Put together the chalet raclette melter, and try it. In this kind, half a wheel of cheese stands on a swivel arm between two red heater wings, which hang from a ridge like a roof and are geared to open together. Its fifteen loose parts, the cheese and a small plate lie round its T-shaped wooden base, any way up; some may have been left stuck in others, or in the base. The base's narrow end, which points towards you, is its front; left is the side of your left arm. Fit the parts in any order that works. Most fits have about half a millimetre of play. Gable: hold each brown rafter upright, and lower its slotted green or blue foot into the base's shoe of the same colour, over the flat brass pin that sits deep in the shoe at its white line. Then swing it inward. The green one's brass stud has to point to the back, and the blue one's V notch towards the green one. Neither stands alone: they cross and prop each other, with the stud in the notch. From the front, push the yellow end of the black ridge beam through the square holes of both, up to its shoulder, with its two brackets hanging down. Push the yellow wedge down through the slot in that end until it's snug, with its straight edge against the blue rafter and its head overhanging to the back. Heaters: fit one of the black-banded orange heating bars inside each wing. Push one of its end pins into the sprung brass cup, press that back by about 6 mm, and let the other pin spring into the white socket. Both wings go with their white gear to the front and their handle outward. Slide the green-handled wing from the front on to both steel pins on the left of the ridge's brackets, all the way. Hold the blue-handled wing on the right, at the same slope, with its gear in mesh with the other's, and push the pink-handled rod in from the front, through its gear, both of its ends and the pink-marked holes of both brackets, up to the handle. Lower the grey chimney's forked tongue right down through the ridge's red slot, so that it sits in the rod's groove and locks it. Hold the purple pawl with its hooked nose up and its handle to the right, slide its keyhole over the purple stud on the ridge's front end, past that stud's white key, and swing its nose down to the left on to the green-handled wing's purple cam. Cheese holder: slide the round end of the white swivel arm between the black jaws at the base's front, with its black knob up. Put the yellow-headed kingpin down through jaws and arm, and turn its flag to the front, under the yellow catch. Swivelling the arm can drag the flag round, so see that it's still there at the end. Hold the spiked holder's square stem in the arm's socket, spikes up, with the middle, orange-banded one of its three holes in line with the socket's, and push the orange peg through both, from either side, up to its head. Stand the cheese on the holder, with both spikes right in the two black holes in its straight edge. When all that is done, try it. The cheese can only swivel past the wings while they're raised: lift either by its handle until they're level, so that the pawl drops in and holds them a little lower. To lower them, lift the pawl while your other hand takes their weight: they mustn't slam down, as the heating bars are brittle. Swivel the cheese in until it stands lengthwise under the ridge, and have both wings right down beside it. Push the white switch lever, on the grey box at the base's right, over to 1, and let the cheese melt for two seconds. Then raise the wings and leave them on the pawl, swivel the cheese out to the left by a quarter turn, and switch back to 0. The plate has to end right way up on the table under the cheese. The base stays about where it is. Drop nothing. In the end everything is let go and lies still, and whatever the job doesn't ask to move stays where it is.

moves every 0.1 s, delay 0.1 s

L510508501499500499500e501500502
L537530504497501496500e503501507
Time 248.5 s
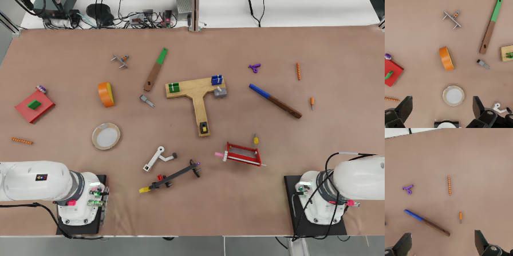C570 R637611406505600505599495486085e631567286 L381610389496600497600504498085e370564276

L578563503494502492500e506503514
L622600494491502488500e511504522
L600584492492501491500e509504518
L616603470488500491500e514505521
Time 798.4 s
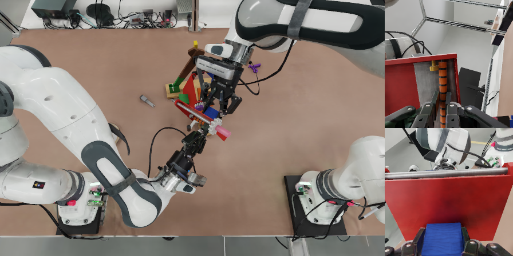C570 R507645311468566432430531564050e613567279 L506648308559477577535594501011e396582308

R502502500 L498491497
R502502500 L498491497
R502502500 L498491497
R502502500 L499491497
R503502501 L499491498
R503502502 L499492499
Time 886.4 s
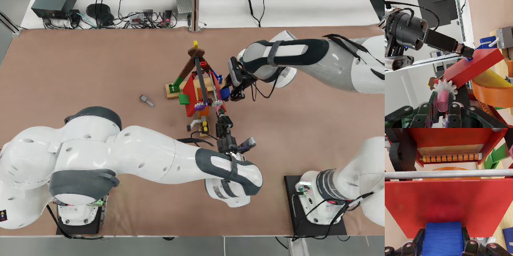C570 R529697365450586492483499598050e605571285 L520678336486500599483599498016e437604275

L501498484
L501498483
L501498483
L501498482
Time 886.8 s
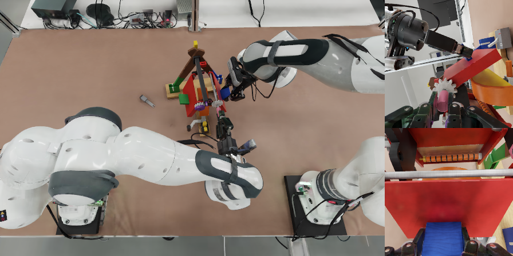C570 R529697365450586492483499598050e605571285 L521678334487500599483599497016e437604275

L501499481
L501499480
L502499477
R499499502 L502499475
L502499477501497500490
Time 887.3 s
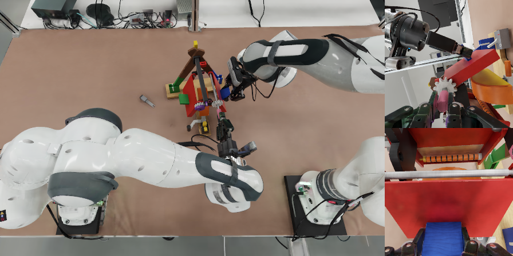C570 R529697365449586492483498598050e605571285 L521678332488500599483599498016e437604274

L501500479501497500490
R500501498 L500501483501496500490
R500502497 L499501485501496500490
R500502497 L499502485501495500490
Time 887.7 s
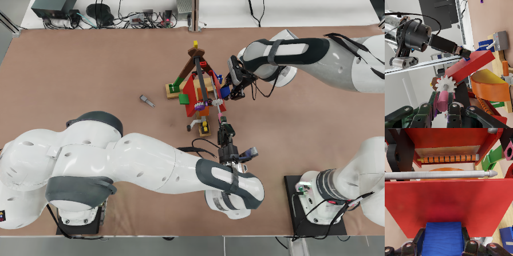C570 R529697366449586493483498599050e605571285 L522678327489500599483599498016e438604272

R500502497 L499502485501495500490
R500502497 L500502485501495500490
R500502497 L500502484501495500490
R500502497 L500502484501495500490
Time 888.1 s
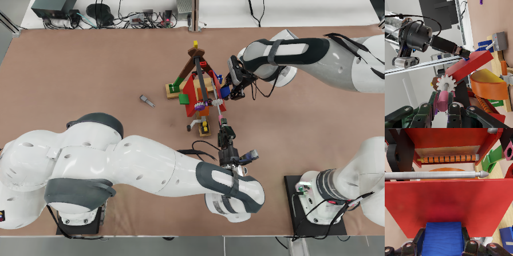C570 R529697366449586493483498599050e605571285 L522677325490500599483599498016e438604271

R500502497 L500503485501495500490
R500502497 L500503484501495500490
R500502497 L500503484501494500490
R500501497 L500503485501494500490
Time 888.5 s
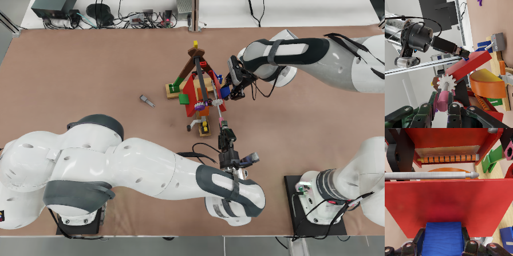C570 R529697366449586493483498598050e605571285 L522677322490500600483599498016e438604270

R500501497 L500503484502494500490
R500501498 L500504484502494500490
L500504484502494500490
L500504484502494500490
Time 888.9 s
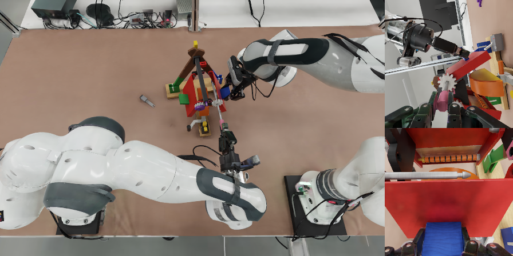C570 R529697365449586493483498598050e605571285 L523677320490500600483599498016e438604269

L500504484501494500490
L499504484501495500490
L499504484501495501490
L499504484501494501490
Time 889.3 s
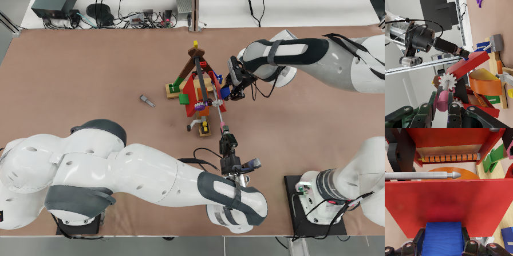C570 R529697365450586492483498598050e605571285 L523677317490500600484599498016e439605268

L499504484501494501490
L499504484501494501490
L499504484501494501490
L499504484501494501490
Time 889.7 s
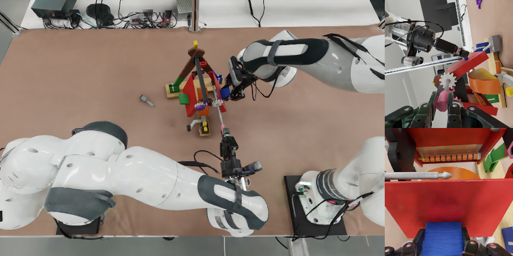C570 R529697365450586492483499598050e605571285 L524677315490500600484599498016e439606267

L499504484501494501490
L499504484501494501490
L499504484501494501490
L499504484501494501490
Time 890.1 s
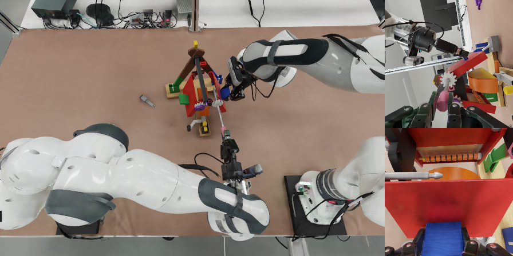C570 R529697365450586492482499598050e605571285 L524677312490500600484599498016e439606266

L499504483501494501490
L499504484501494501490
L499505484501495502490
L499505483501495502490
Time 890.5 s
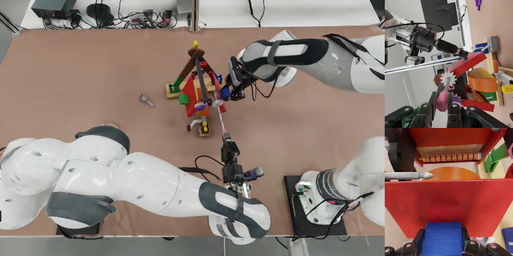C570 R529697365450586492482499598050e605571285 L525677310490500600485599498016e440607265

L499505484501495502490
L499505483501494502490
L500505483501494502490
L500505484501494502490
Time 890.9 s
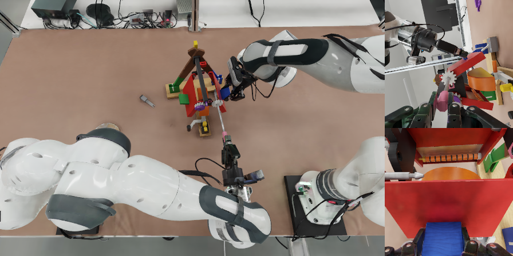C570 R529697365449586492483499598050e605571285 L525677307490500600485599499016e440607264

L499505483501494502490
L499505483501494502490
L499505484501494502490
L499505483501495502490
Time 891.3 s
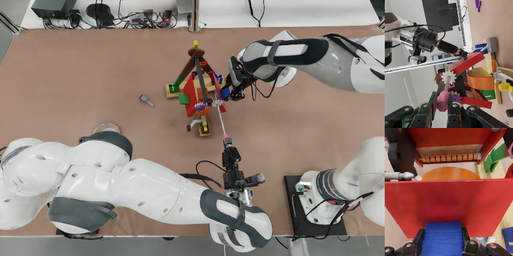C570 R529697365449586492483499598050e605571285 L525677304490500600485599499016e441609262

L499505483500495502490
L499505484500495502490
L499505483500494502490
L499505483500494502490
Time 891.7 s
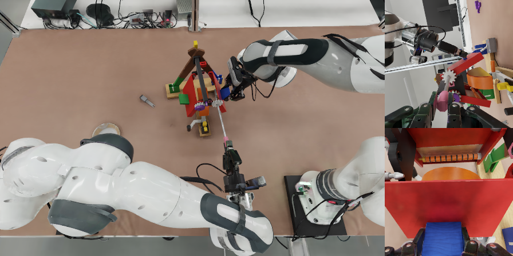C570 R529697365449586492483499598050e605571285 L526677302490500600485599499016e441609261

L499505484501494503490
L499506483501494503490
L499506483501495503490
L498505483501495503490
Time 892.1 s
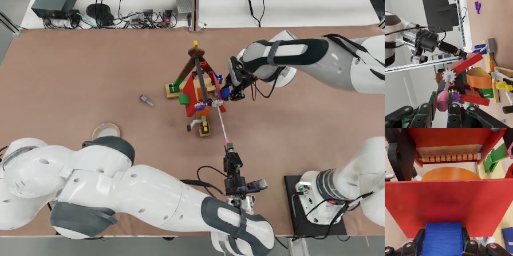C570 R529697365449586492483499598050e605571285 L526677299490500600486599499016e441610260

L498505483500495503490
L498505483500494503490
L499505484500494503490
L499505484500494503490
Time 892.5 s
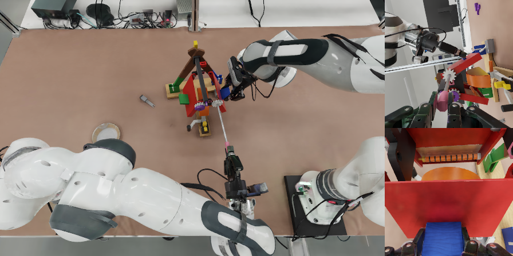C570 R529697365449586493483498599050e605571285 L527677297491499600486599499016e442611258

L498506483501494503490
L498506483501494503490
L498506483501494503490
L498506483500495503490
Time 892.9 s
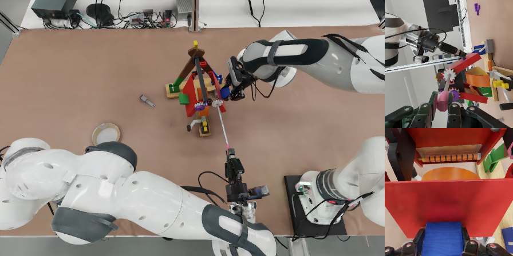C570 R529697365449586493483498599050e605571285 L527677294490499600486599499016e442612257

L497506484500495503490
L497505484500494503490
L497505483500494503490
L497505484500494503490
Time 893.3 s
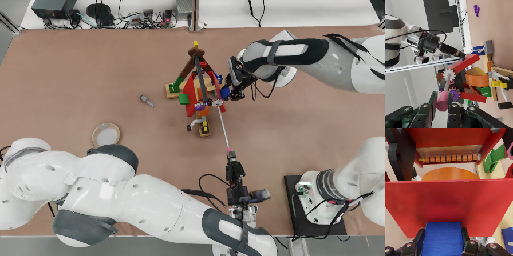C570 R529697365449586493483498599050e605571285 L528677292491499600486599499016e442613256

L496506486501494503490
L495506489501494503490
L495507491501494503490
L495506492500494503490
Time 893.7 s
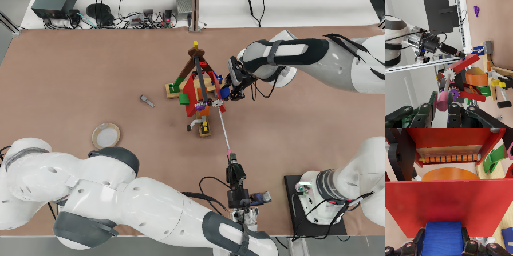C570 R529697365449586493483498599050e605571285 L528677290491499600486599499016e443614255

L495505493500494503490
L495505492500494503490
L495505492500494503490
L494505492500494503490
L494506492500494504490
L494506492501494504490
L494505492501494503490
L495505492501494503490
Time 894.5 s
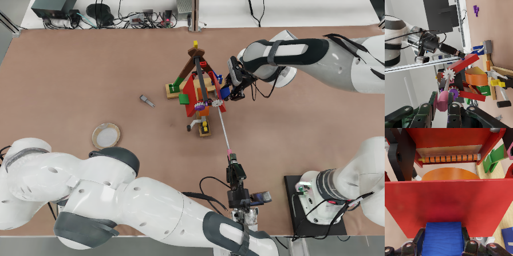C570 R529697365449586493483498599050e605571285 L528677290490499600486599499016e443615255

L495505492500495503490
L495505492500495503490
L495505492500495503490
L495505492500495503490
L495505492500495503490
L497504493501495502490
L500502495501496501490
L502499499
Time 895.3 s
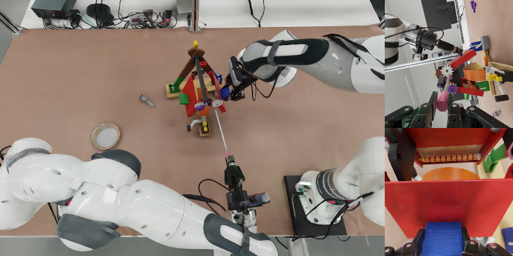C570 R529697365449586493483498599050e605571285 L526679288488499599483598499016e443616253

L502497502
L502495503
L502494503
L502494503
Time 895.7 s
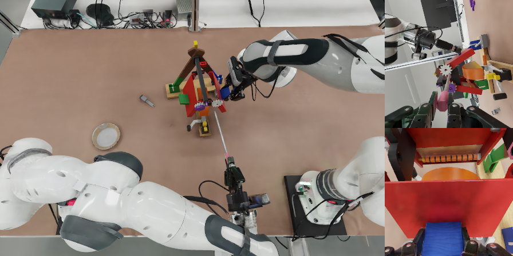C570 R529697365449586493483498599050e605571285 L526680287486499599482598499016e444618253

L502494502
L502495502
L502496502
L501496501
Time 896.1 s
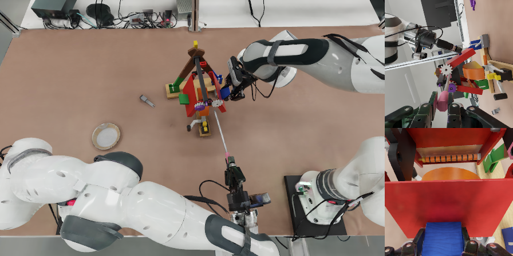C570 R529697365449586493483498599050e605571285 L527679288486499599483598499016e444618253

L501497501
L501497501
R497500500 L495498501501501499490
R494500500 L490499500502502499490
R494501500501500499490 L489499500503503499490
R492501501 L487498501503503499490
R491501502 L486496501503504499490
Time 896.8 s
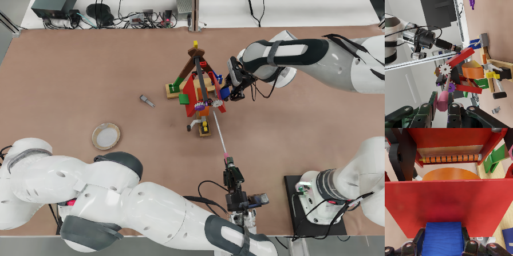C570 R529697365449586492482499598050e605571285 L525681287486498599481598499016e444618253

R491501503 L486494502503504498490
R491501504501500499490 L486492502502504498490
R489502505 L489490503502503497490
R488503506 L491489504501503497490
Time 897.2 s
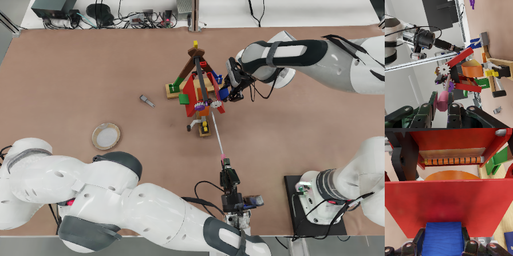C570 R527697364449586492482499598050e605571284 L523682286488496599480598502016e443617253

R489504506 L493489505501502497490
R491505507 L494490505500502497490
R493505507 L495491505500502497490
R494506507 L495492505
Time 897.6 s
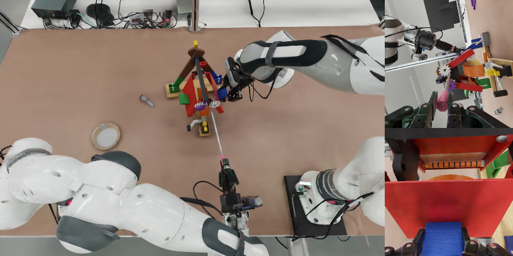C570 R526696363449586492481498598050e604571284 L522682286489495599480598503016e443616253

R494506507 L495492505
R494506507 L495492505
R494506507 L495492505
R494506507 L496493505
R495507507 L497497505
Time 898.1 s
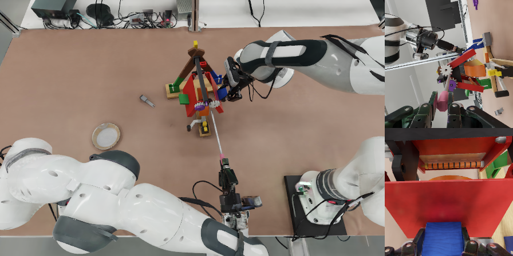C570 R525696364449586492481498598050e604571284 L521680286489495599483598503016e442615253

R497507506 L499501504
R498506504 L500505503
R499503503 L501507502
R499501502 L501506501
